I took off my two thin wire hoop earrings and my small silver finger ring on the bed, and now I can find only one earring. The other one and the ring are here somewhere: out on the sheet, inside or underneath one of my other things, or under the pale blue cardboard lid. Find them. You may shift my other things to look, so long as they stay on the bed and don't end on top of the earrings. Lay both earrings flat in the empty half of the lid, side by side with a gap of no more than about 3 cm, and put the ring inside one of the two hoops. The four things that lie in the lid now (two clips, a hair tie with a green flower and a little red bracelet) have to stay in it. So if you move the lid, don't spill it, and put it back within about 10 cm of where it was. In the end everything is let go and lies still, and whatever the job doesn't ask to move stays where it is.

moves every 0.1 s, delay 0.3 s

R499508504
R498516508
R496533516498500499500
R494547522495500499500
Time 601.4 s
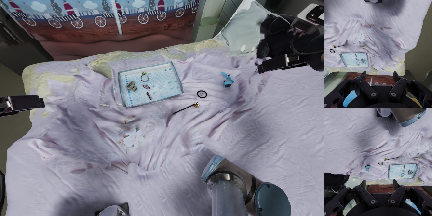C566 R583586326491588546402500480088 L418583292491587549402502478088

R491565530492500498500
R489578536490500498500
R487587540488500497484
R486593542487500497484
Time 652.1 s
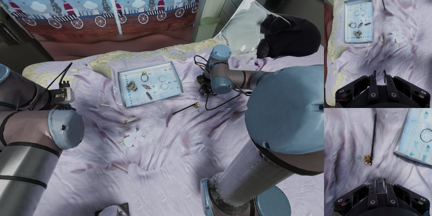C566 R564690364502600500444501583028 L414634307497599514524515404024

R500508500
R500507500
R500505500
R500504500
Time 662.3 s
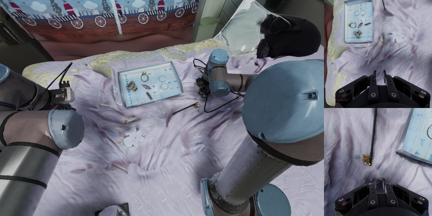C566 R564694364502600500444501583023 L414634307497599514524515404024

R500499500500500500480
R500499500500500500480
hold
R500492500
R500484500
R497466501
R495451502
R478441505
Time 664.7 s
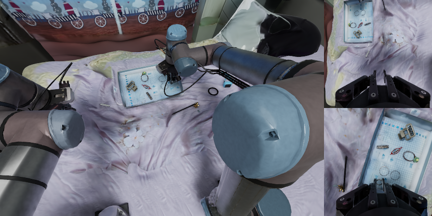C566 R513675375499600501444499583020 L414634307497599514524515404024

R491529503
R495525502
R497522501
R499518500
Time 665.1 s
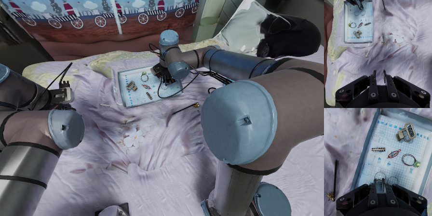C566 R508682376499600501444499583020 L414634307497599514524515404024

R499515500
R499510500
R500507500
R500504499
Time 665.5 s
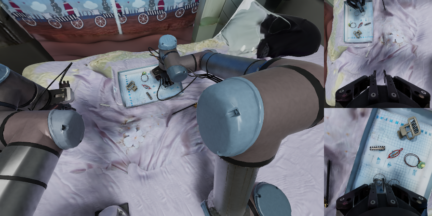C566 R507687377499600501444499583020 L414634307497599514524515404024

R500502499
hold
hold
hold
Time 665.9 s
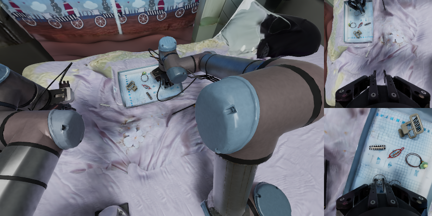C566 R507689377499600501444499583020 L414634307497599514524515404024

R500501500500500500514
R500501500500500500507
R500501500500500500507
R500500500500500500507
R500492500
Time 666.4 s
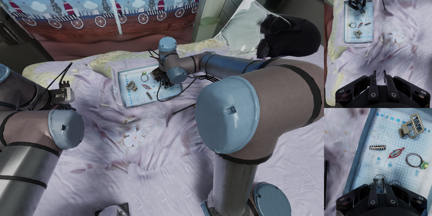C566 R507689376499600501444499583020 L414634307497599514524515404024

R500484500
R501468500
R502452502
R508439504501500500520
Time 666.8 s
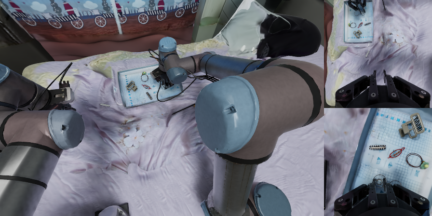C566 R507689376499600500444499583027 L414634307497599514524515404024

R513431506501500500520
R519433509501500500536
R523438510501500500536
R522450510501500500530
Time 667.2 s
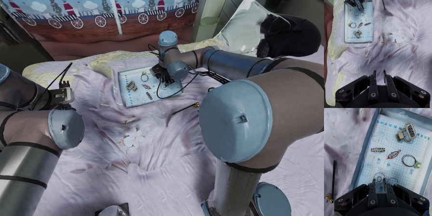C566 R508680376499600500444499583027 L414634307497599514524515404024

R520461509501500500523
R515473506500500500511
R510482504500500500507
R506489503
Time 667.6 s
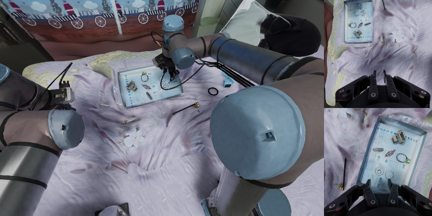C566 R512666378499600501444499583061 L414634307497599514524515404024

R503493502
R502495502
R501496502
R501497501
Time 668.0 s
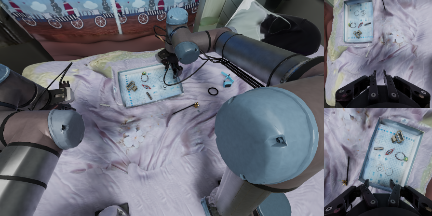C566 R515661379499600500444499583070 L414634307497599514524515404024

hold
hold
hold
hold
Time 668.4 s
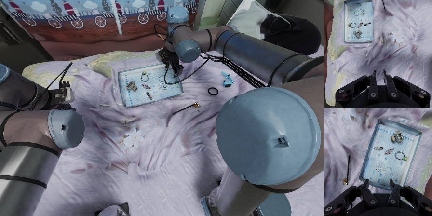C566 R516660380499600501444499583070 L414634307497599514524515404024

hold
hold
hold
hold
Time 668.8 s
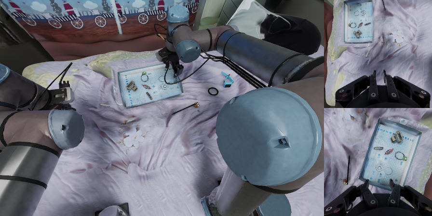C566 R516660380499600501444499583070 L414634307497599514524515404024

hold
hold
hold
hold
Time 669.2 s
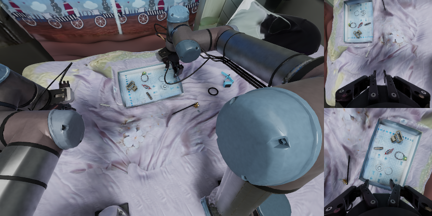C566 R516660380499600501444498583070 L414634307497599514524515404024

hold
hold
hold
hold
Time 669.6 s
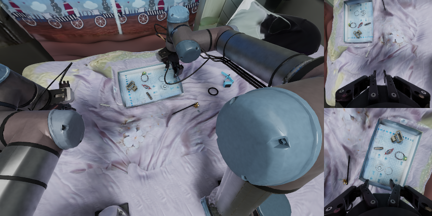C566 R516660380499600501444498583070 L414634307497599514524515404024

done
